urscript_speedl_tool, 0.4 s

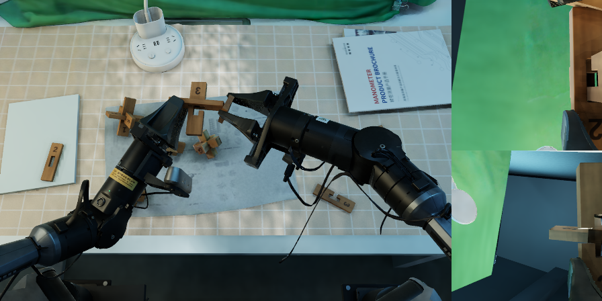R 8 550 301, -84 25 48, -45 17 -88, 25. L -80 573 312, 53 -16 84, 11 99 12, 24. Camera 855, 0 92 38, 100 0 0

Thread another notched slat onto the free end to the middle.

speedl(in_tool([-0.017, 0.000, -0.006, 0.00, 0.00, 0.00]), a=5) # right
rq_move(255) # right
speedl(in_tool([-0.001, -0.001, 0.001, 0.00, 0.00, 0.00]), a=5) # left
rq_move(255) # left
